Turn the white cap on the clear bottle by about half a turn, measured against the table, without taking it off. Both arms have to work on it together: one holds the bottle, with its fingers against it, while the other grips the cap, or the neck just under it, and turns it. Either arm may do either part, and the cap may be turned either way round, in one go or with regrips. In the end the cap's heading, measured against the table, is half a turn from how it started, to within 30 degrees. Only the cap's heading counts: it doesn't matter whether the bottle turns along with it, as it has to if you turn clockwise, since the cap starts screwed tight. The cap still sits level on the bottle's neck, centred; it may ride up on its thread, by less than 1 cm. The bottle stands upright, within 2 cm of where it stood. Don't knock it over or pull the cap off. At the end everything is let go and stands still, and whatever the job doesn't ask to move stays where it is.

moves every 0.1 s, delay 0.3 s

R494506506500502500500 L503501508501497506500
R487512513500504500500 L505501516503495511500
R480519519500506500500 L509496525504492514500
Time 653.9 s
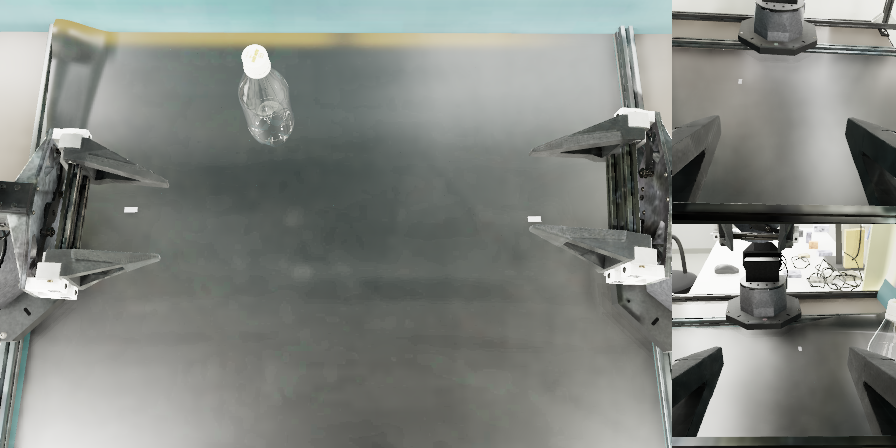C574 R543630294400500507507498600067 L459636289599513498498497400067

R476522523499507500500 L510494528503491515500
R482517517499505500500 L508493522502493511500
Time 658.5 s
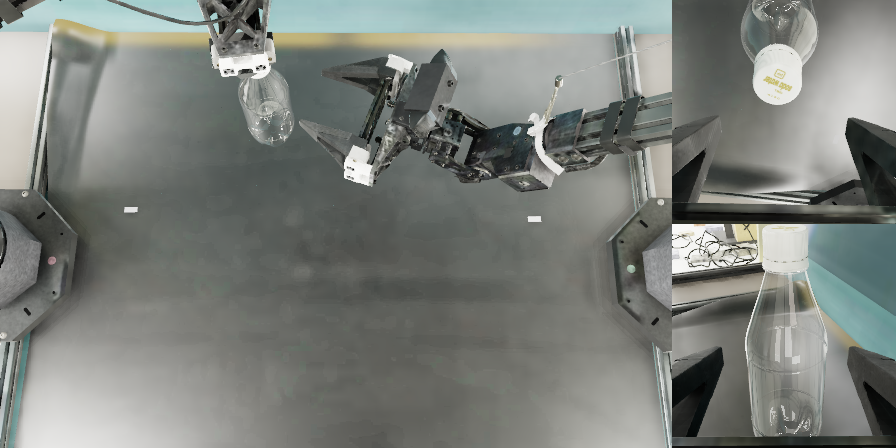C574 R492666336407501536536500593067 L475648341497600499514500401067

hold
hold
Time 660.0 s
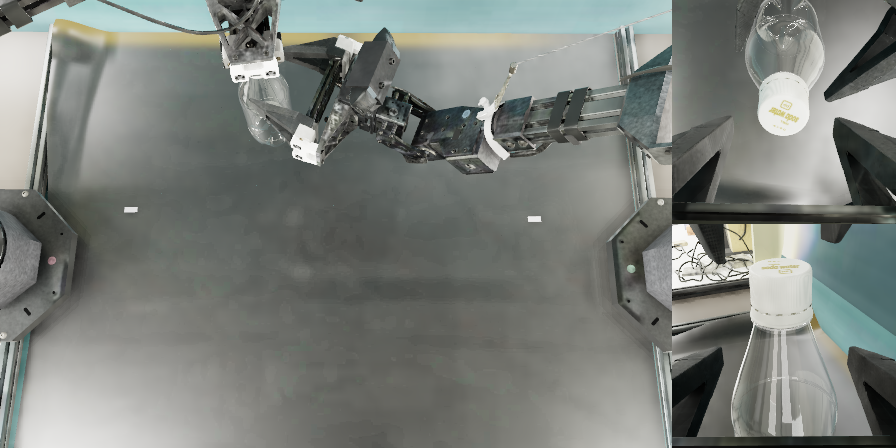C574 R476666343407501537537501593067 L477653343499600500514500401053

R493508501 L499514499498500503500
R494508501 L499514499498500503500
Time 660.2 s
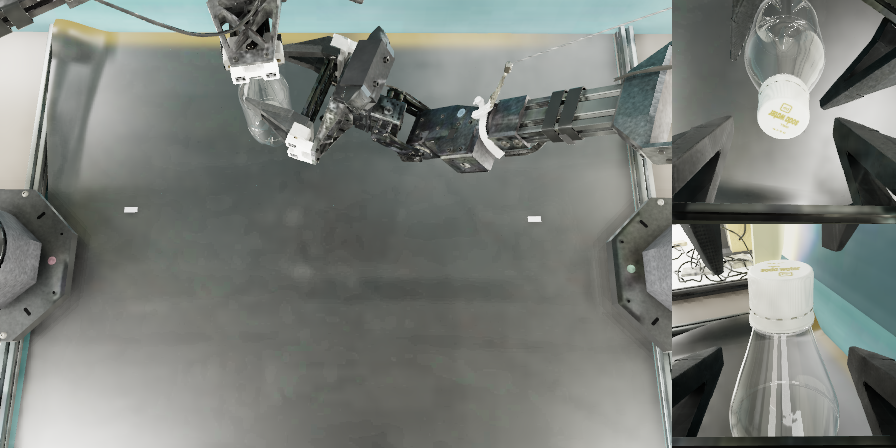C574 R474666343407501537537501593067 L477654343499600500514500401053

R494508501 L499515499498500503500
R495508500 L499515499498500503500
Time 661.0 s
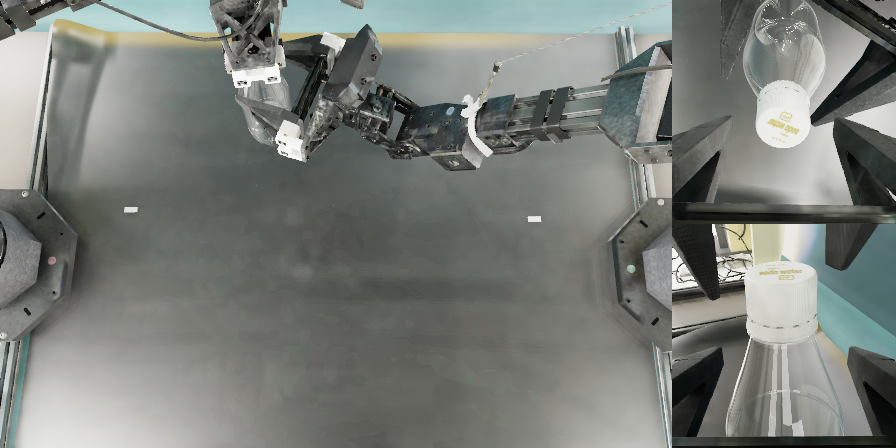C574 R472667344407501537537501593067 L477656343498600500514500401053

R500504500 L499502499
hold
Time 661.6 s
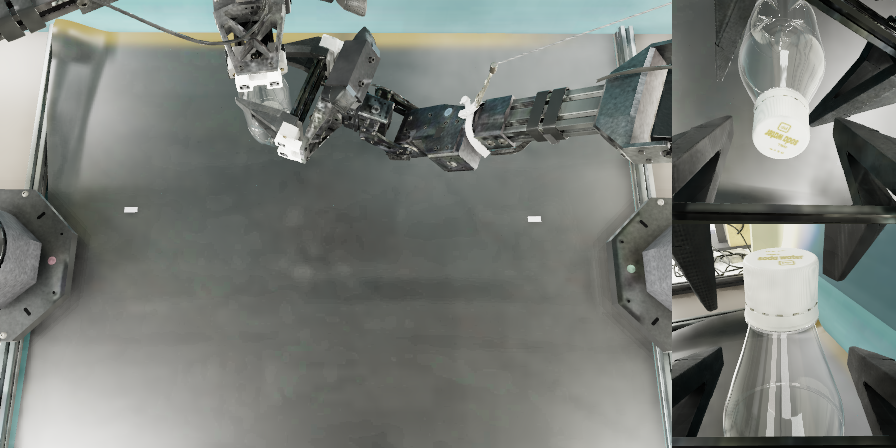C574 R472669344407502537537500593067 L477658342497600498514499401053

R499501497501500500492 L499500502
R499502498500500500460 L498500502500500500484
R499502497500499500460 L499500501500500500484
R499501497500499500460 L499500501500500500491
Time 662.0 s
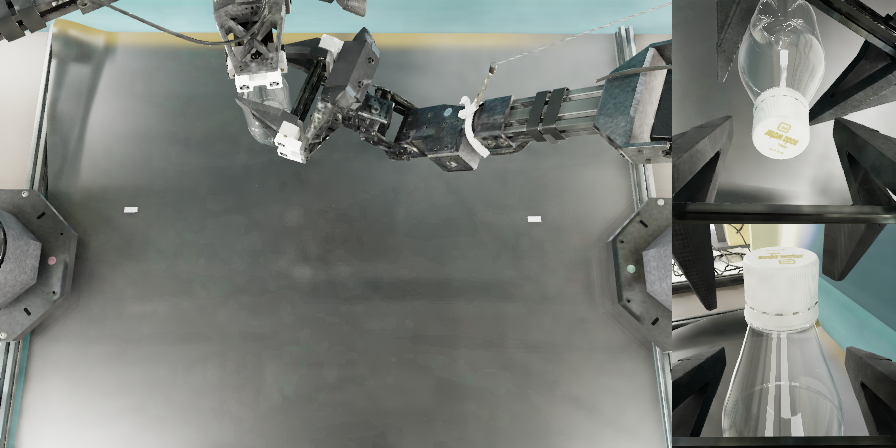C574 R472669345407502537537499593055 L477658342497600498514499401050

R500500497499499500460
R500501498499500500460
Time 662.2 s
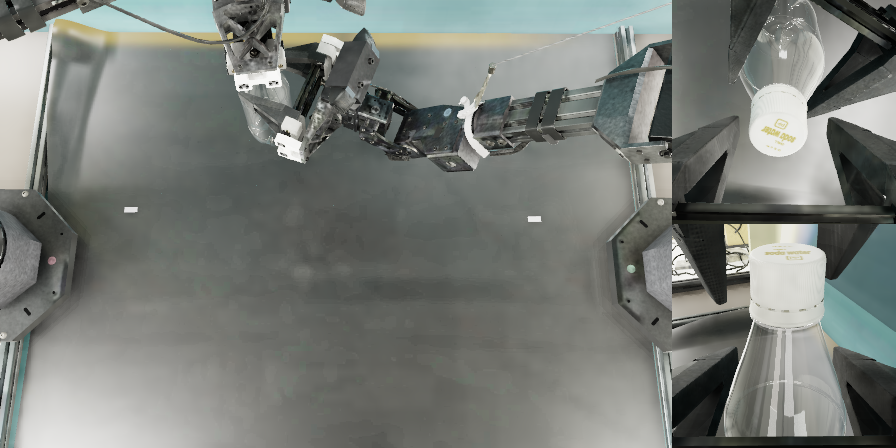C574 R472669345407502537537499593050 L477658343496600498515499401039

R500501498
R499502498 L500499500500500499462
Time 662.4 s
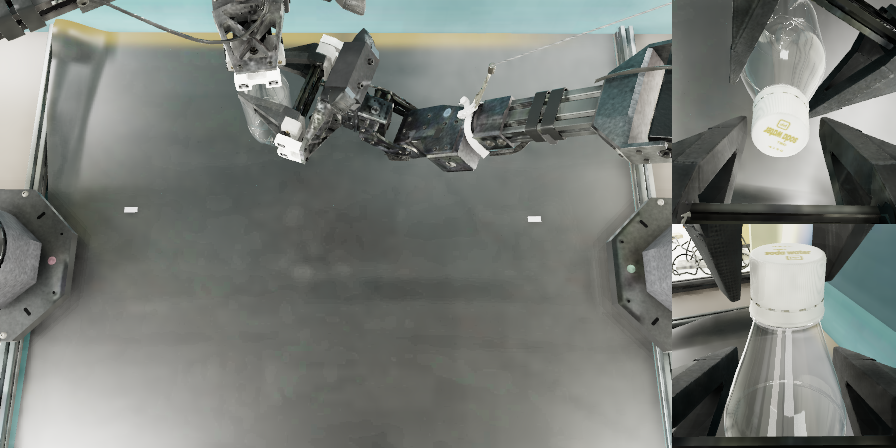C574 R472669344407502537537499593050 L477658343496600498515499401038

R499503497 L500499500500500499462
R500504498 L501499499500488500473
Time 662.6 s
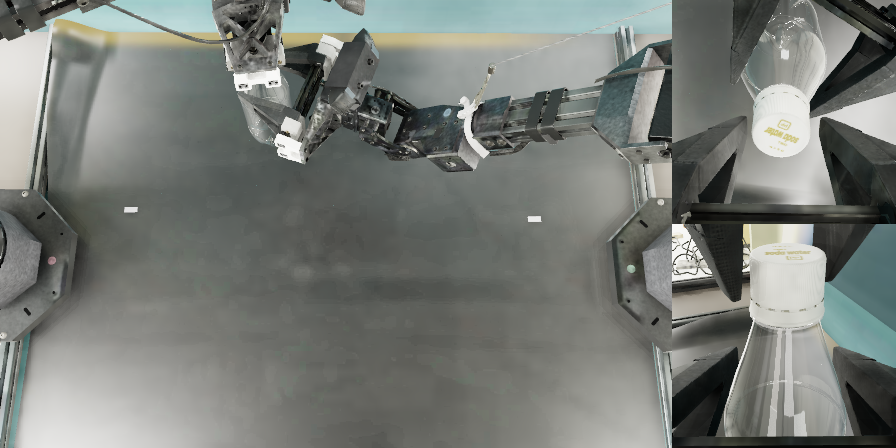C574 R472669344407502537537499593050 L477658343496600498514499401038

R500503498 L501499500501474500473
R500504498 L501498500501456500473
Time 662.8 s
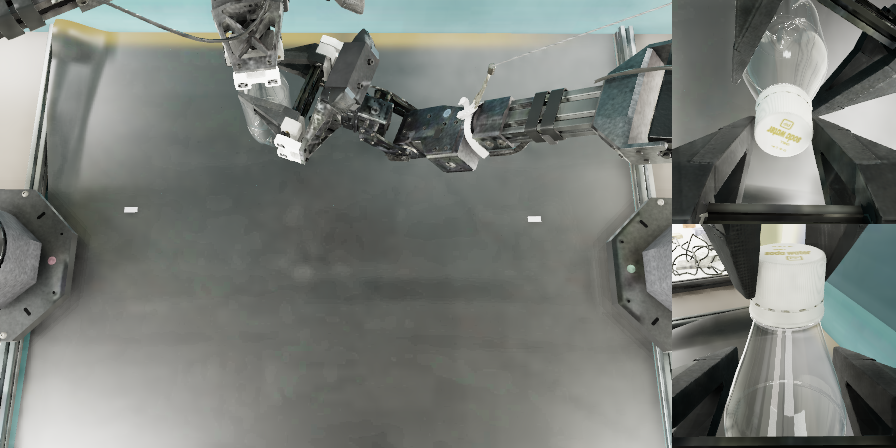C574 R472669344407502537537499593050 L476658343497600498515499401028

R500503498 L500498500501443500490
R500503498 L500497500501438500490
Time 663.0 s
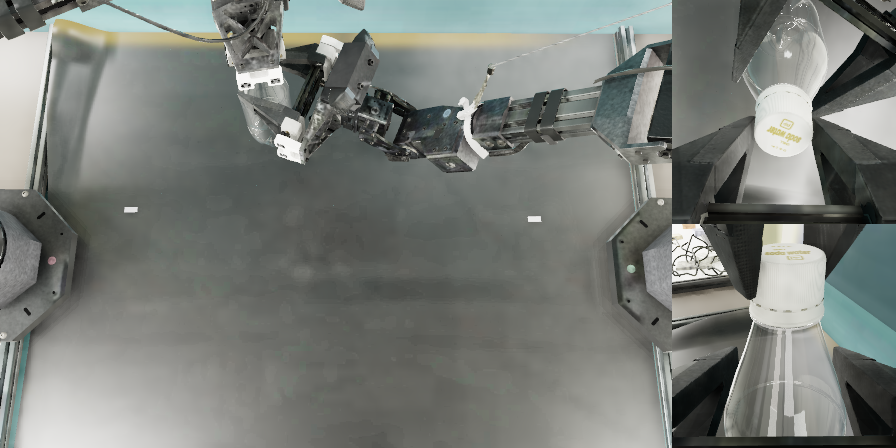C574 R472669344407501537537499593050 L476658343497600498529499404028

R500503498 L501498500501437500490
R500503498 L501497500501437500490
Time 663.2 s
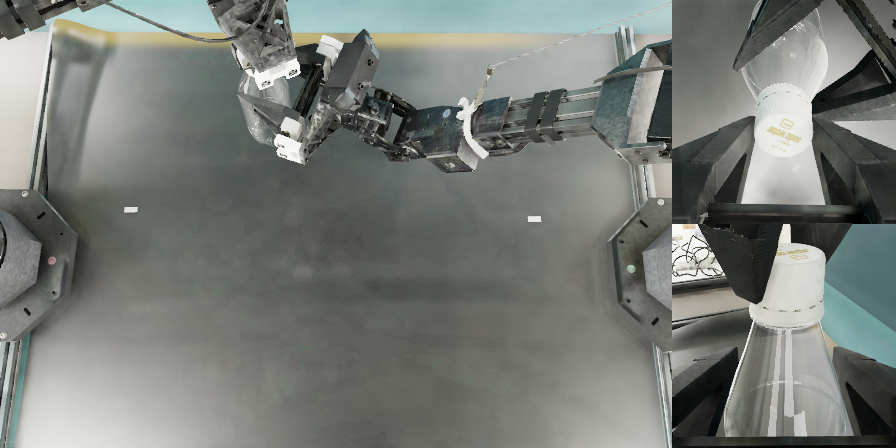C574 R472669344407501537537499593050 L476658343497600498569501427028

R500502499 L501497501501437500490
R500502499 L500496501501437500490
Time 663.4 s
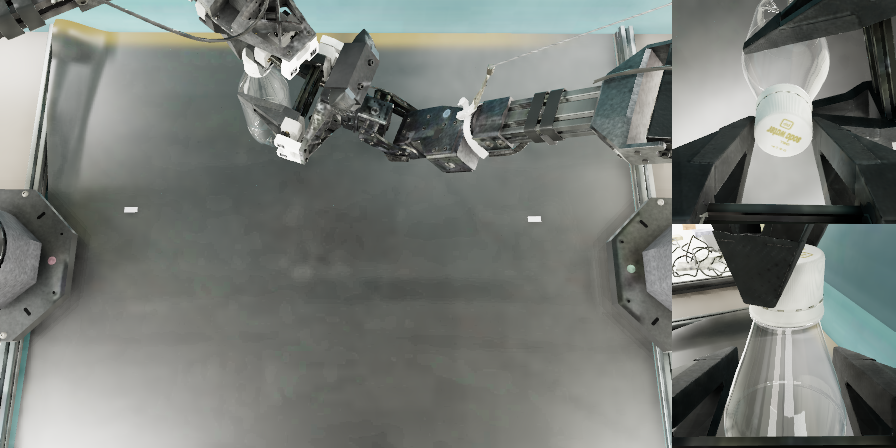C574 R472669344407501537537499593050 L476658343497600498588502452028

R500502499 L501497501501437500490
R500502499 L501498500500437501490
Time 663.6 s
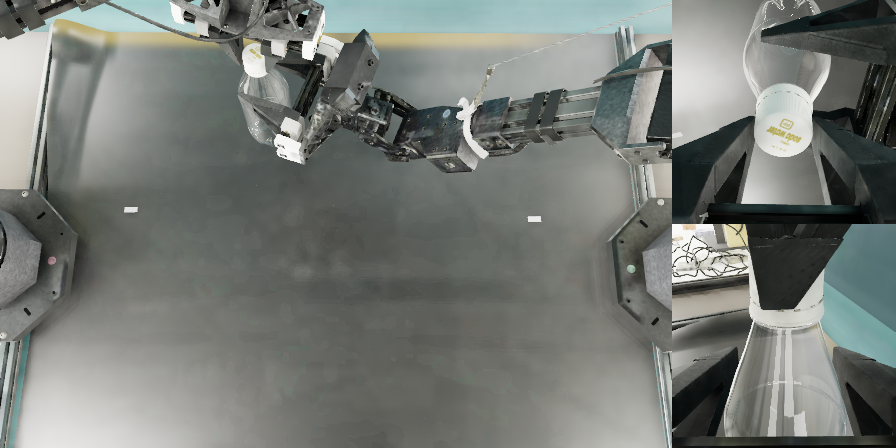C574 R472669344407501537537499593050 L476658343497600498600503491028

R500502499 L501500501500437501490
R500502499 L500500501500437501490
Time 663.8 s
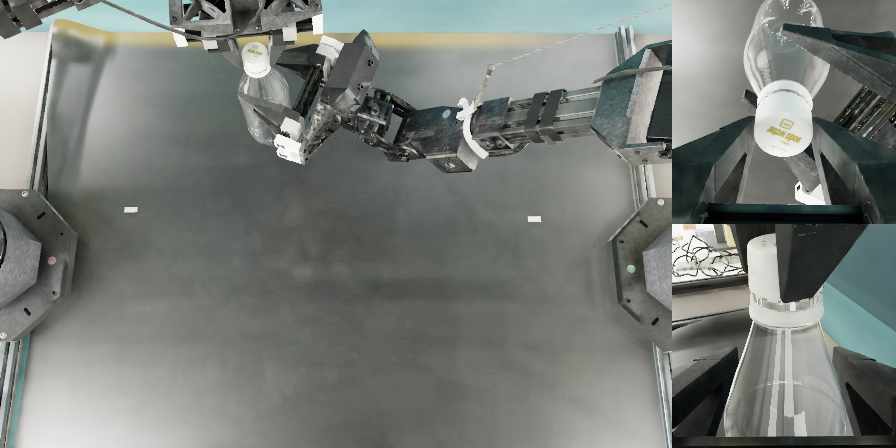C574 R472669344407501537537499593050 L476657343498600498595503532028

R500502499 L500499501500437501490
R500502499 L500499500500437501490
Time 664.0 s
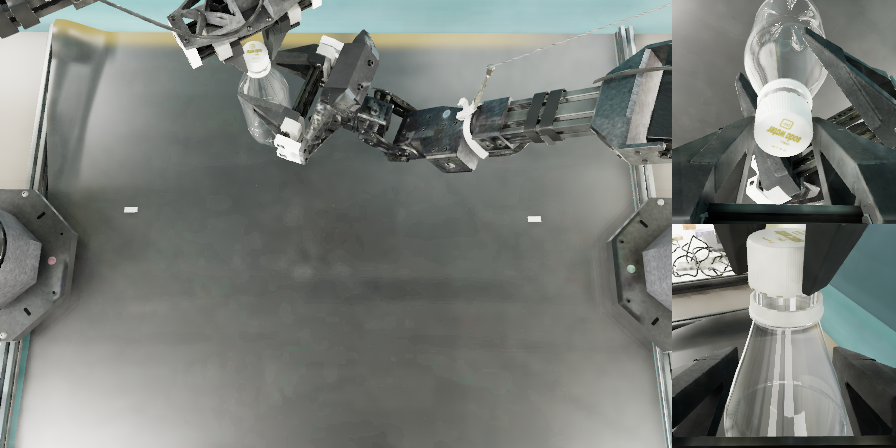C574 R472669344407501537537499593050 L476657343498600498574503568028

R500502499 L500499501501437501490
R500502499 L500499500501461501490
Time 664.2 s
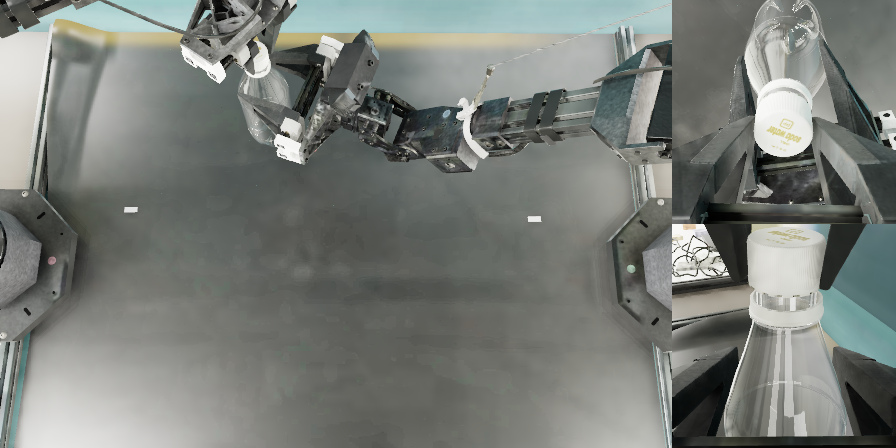C574 R472669344407501537537499593050 L476657343498600498540503592028

R500502499 L500500500500485501490
R500502499 L500500500500497501490
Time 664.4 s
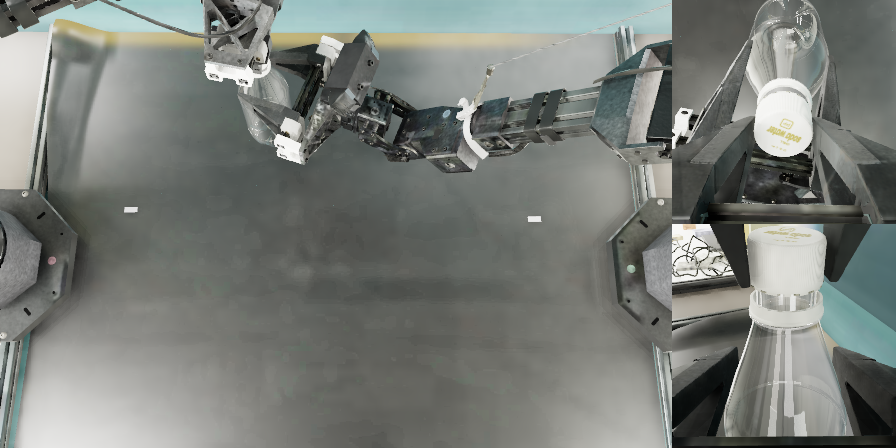C574 R472669344407501537537499593050 L476656343498600498499502600028

R500502499
R500502499
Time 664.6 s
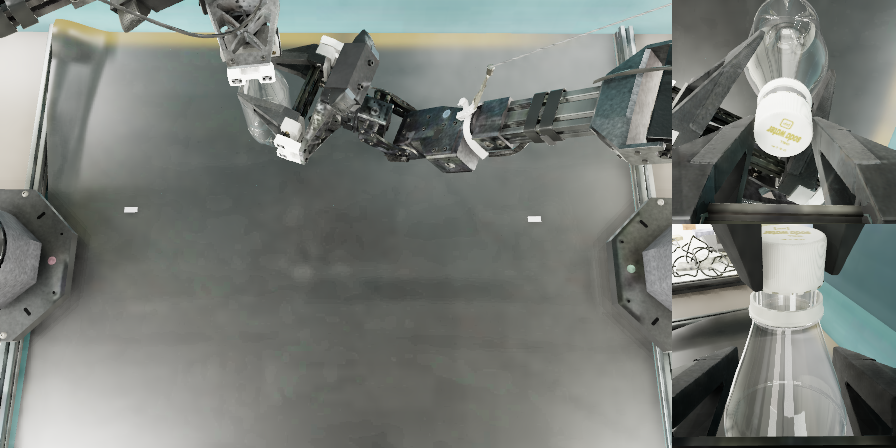C574 R472669344407501537537499593050 L476656343498600498487502599028

hold
R500501499
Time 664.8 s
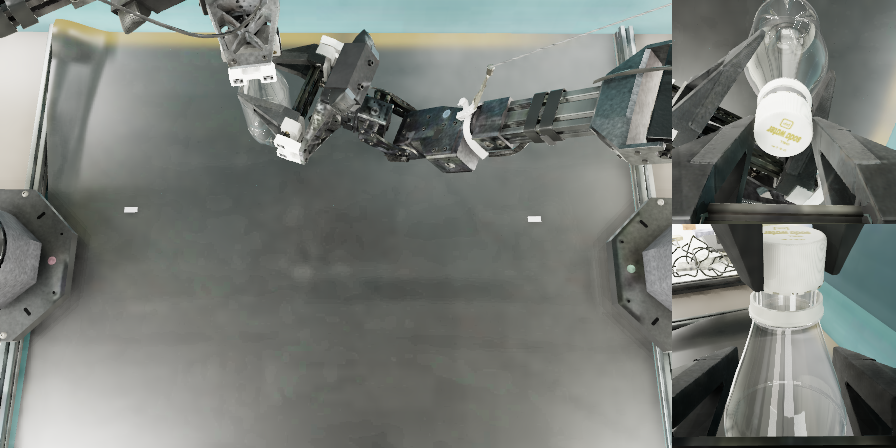C574 R472669344407501537537499593050 L476656343498600498487502599028

R500502499
hold
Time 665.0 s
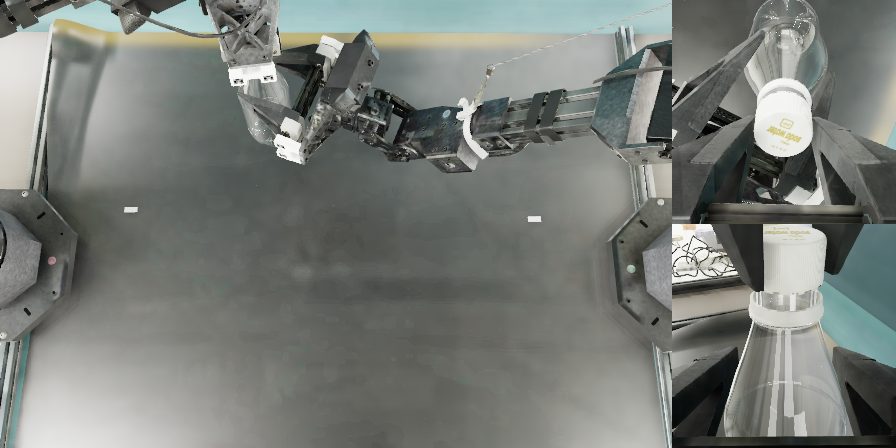C574 R472669344407501537537499593050 L476656343498600498486502599028

hold
hold
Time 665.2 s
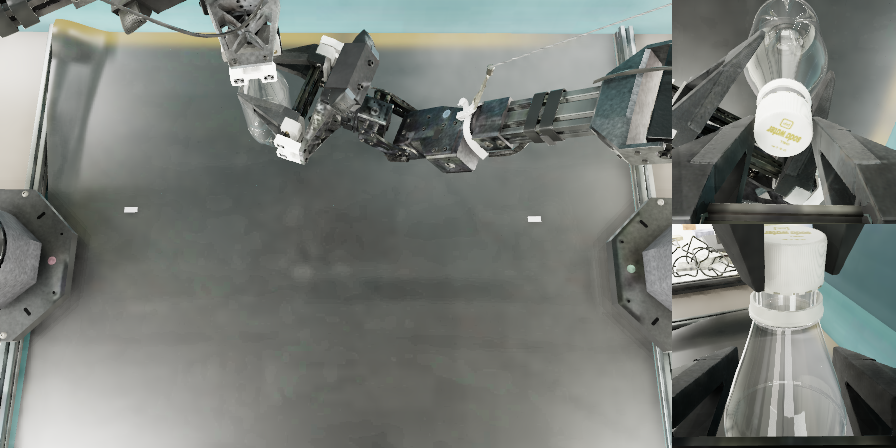C574 R472669344407501537537499593050 L476656343498600498486502599028

L500499500500500499523
L500499500500500499523
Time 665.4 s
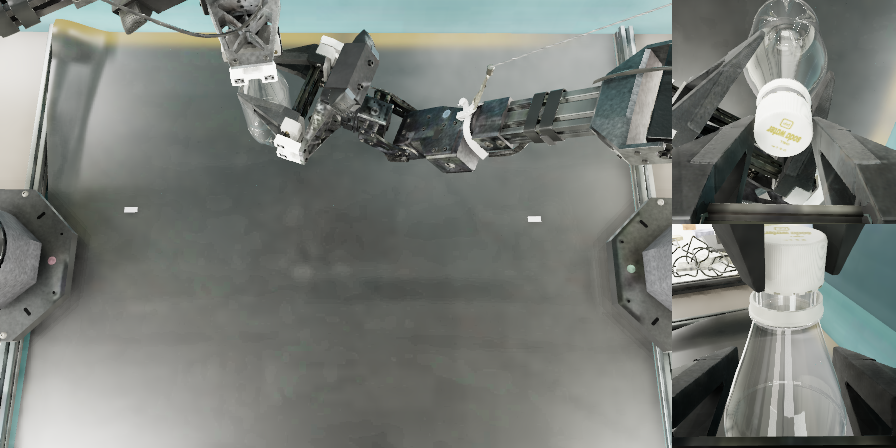C574 R472669344407501537537499593050 L476656343497600498486501599028

L500500500500500500519
hold
hold
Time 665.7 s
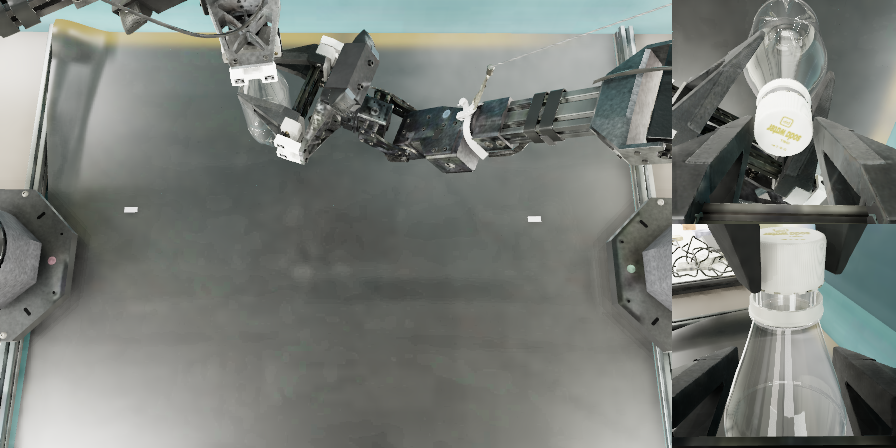C574 R472669344407501537537499593050 L476656343497600498486501599047

R500502499
hold
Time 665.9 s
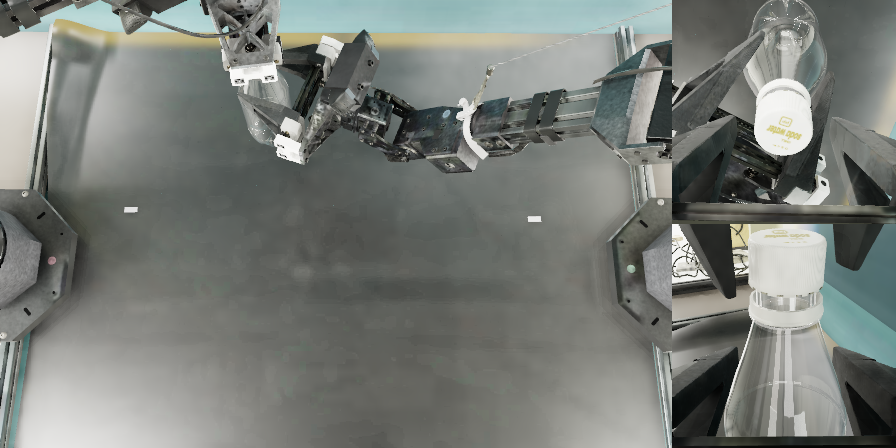C574 R472669344407501537537499593050 L476656343497600498486501599050

R500501499500499500505 L500498500500500500518
R500500499 L500496500500500500518
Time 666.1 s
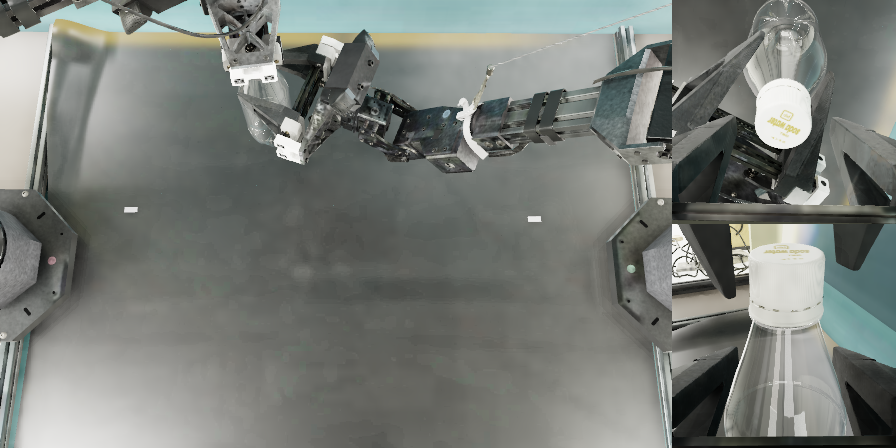C574 R472669344407501537537499593050 L476656343497600498486501599050

R500500500500500500514 L500491500500500500509
L501486500
